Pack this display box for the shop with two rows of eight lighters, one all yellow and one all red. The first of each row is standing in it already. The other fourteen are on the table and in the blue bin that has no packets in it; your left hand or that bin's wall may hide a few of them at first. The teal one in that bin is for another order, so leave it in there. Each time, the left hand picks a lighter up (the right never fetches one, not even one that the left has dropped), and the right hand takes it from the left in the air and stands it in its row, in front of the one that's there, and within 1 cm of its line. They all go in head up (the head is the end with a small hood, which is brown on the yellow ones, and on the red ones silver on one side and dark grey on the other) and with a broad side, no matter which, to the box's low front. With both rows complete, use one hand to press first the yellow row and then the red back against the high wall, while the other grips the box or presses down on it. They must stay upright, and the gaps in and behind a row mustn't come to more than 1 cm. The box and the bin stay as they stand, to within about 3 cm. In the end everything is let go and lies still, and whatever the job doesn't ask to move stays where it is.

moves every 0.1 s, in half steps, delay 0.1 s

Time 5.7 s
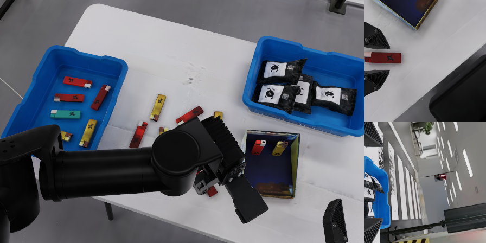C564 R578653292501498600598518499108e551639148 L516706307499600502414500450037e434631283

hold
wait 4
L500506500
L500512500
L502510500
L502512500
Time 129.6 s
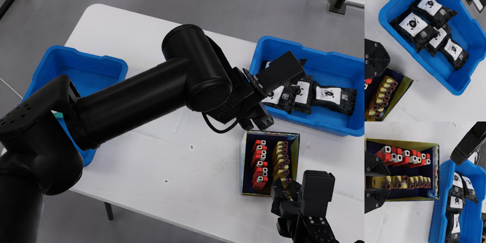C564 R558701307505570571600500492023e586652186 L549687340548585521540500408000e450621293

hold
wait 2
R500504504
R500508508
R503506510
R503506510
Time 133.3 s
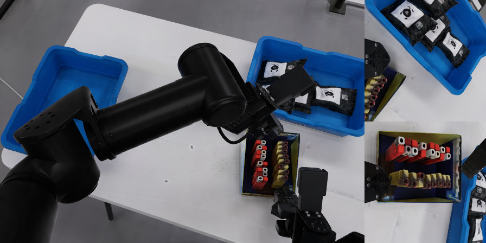C564 R559711304504579562600500493000e585653191 L556695339549584522541500409000e456624292

R496498502 L492516494
R496498502 L492516492
L492516492
L492516492
L492516492
L492516492
R500500506 L492516492
R501500512 L492516492
R501498512 L492516492
R501500510 L492516492
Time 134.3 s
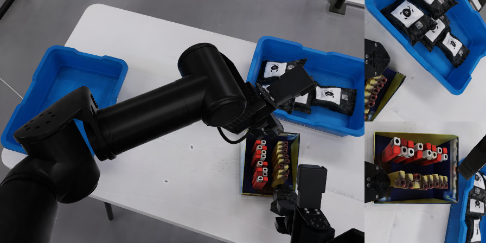C564 R559711306504578562600500493000e584653192 L556695339549584522541500409000e456624292

R501502512 L492516492
R501502512 L492516492
R501500512 L492516492
R501500512e511496519 L492516492
R501500510e513496519 L492516492
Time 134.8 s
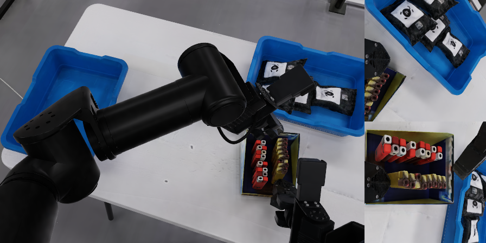C564 R559711309504578562600500493000e584653195 L556695339549584522541500409000e456624292

R505502512 L492516492
R503502512 L492516492
R503500512 L492516492
R501500512 L492516492
R501500512 L492516492
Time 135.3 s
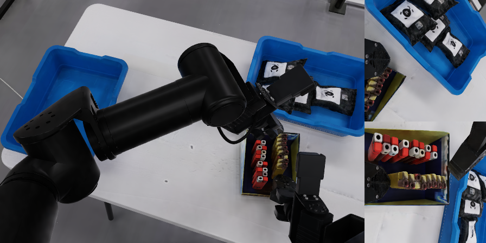C564 R559711312504579562600500493000e586653198 L556695339549584522541500409000e456624292

R501500510 L492516492
R500500508e511496515 L492516492
R500500508e513494513 L492516492
R507498510 L492516492
R500500500 L492516492
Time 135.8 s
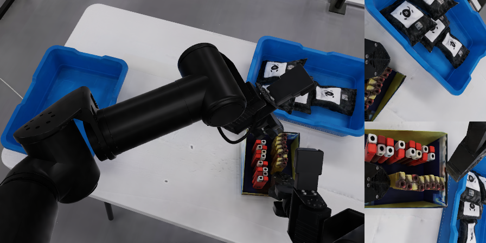C564 R559711314504579561600500494000e586652201 L556695340549584523541501409000e456624292

R500500500 L491516490
L491516490
L491516490
L491516490
R501498484 L491516490
R500496466 L491516490
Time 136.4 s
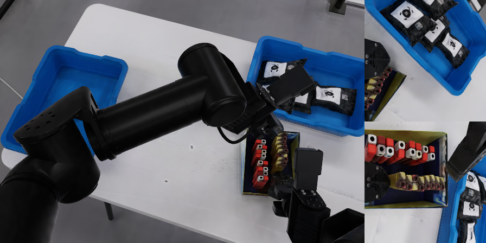C564 R559711314504578562600500493000e587652200 L556695340549584523541501409000e456624292

R497498444498498500500 L491516490
R496496434 L491516490
R481498447 L491516490
R464500466 L491516490
R445500491 L491516490
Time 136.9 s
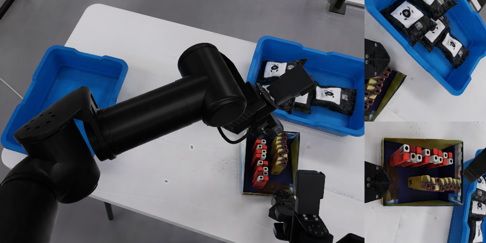C564 R556710302504579561600499494000e588652191 L556695340549584523541501409000e456624292

R438500506 L491516490
R455502513 L491516490
R477506513 L491516490
R492504508 L491516490
R496502502 L491516490
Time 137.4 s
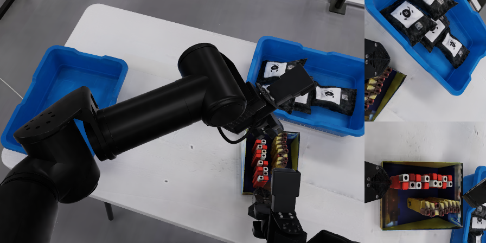C564 R546710304504579562600500494000e581654193 L556695340549584523541501409000e456624292

L491516490
L491516490
L491516490
L491516490
L491516490
L491516490
R500500506 L491516490
R501500512 L491516490
R501500510 L491516490
R501500510 L491516490
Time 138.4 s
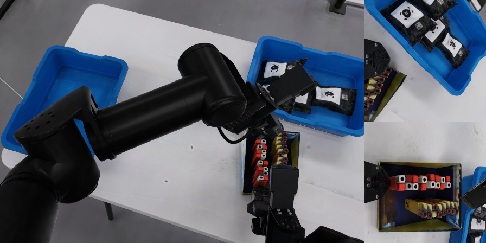C564 R546711305504579561600500494000e581654195 L556695340549584523541501409000e456624292

R501500512e511496517 L491516490
R501498512e515496517 L491516490
R505500512 L491516490
R503502512 L491516490
R503500510 L491516490
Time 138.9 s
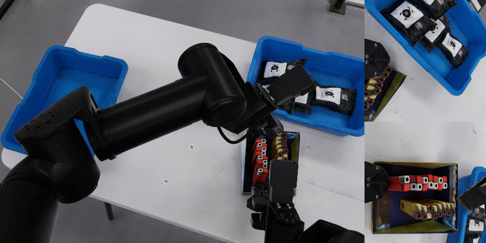C564 R546711308504579561600500494000e582654198 L556695340549584523541501409000e456624292

R501498512 L491516490
R499500514 L491516490
R501500512e513494517 L491516490
R501500512e515494519 L491516490
R507500516 L491516490
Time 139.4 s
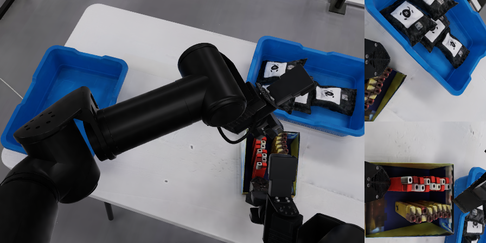C564 R546711311503579561600500494000e583653201 L556695340549584523541501409000e456624292

R503500512 L491516490
R501498512 L491516490
R501498514 L491516490
R501498512 L491516490
R500500508 L491516490
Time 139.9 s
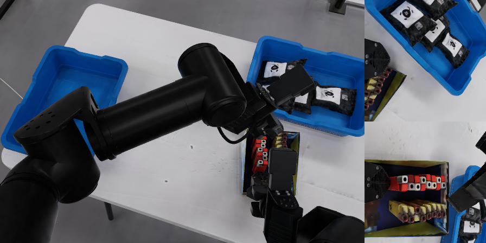C564 R547711314504579561600500494000e584653204 L556695340549584523541501409000e456624292

R500500508e513494513 L491516490
R500500508e515492515 L491516490
R506500508 L491516490
R504498508 L491516490
R500500500 L491516490
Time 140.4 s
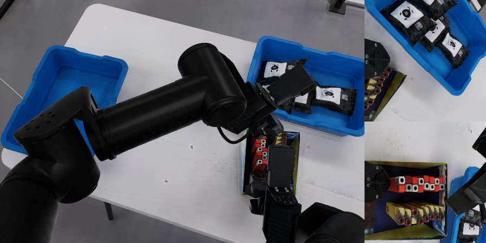C564 R546711315503579561600500495000e585652207 L556695340549584523541501409000e456624292

L491516490
L491516490
L491516490
L491516490
R500496496 L489508491
R500494492 L487500489
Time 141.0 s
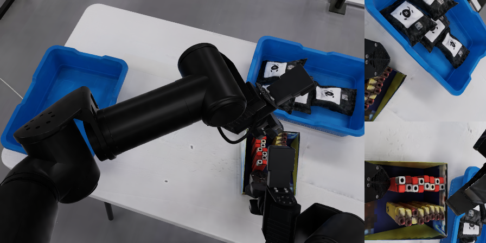C564 R546711315504579562600500494000e585652206 L556695339549584523541501409000e455624292

R501488482 L483484489
R503484476 L482468495
R500470474498498500540 L470458498502498498540
R500458472498498500540 L456456495502498498540
R501440478500500500540 L429466488500500500540
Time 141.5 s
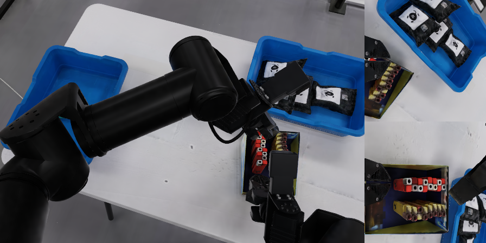C564 R545706310503579561600500495017e586652203 L550689337548585522541500409016e449623292

R501432478500500500524 L413470487500500500524
R499428484502500500512e506498502 L405476490502500500512
R499432486e504498506 L411478487502500498505
R501450490 L435484488
R502462496 L453488493
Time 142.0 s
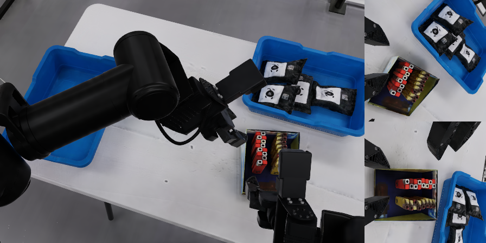C564 R545690305504579561600500495050e587652202 L528683333548585522541500409048e430621289

R500482498 L482490495
R500494502 L494494500
L502496500
hold
hold
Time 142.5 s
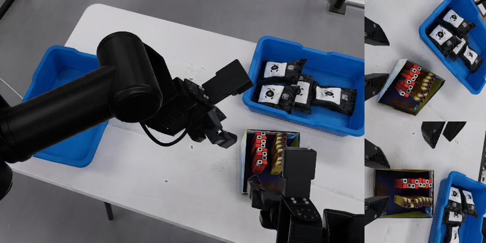C564 R545686304504579561600500495050e586652203 L524682332548585522541500409048e425619287

hold
hold
hold
hold
hold
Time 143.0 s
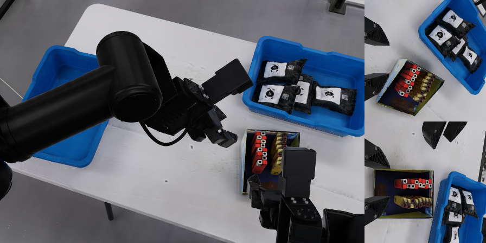C564 R545686304504579561600500495050e586652203 L524682333548585522541500409048e425619287

hold
hold
hold
hold
hold
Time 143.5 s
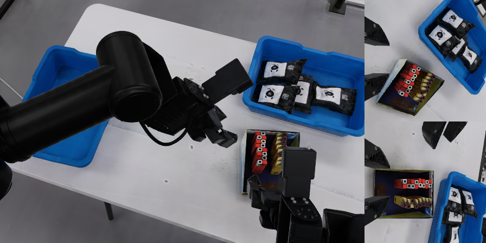C564 R545686304503579561600500495050e586652203 L524682333548585522541500409048e425619287

done
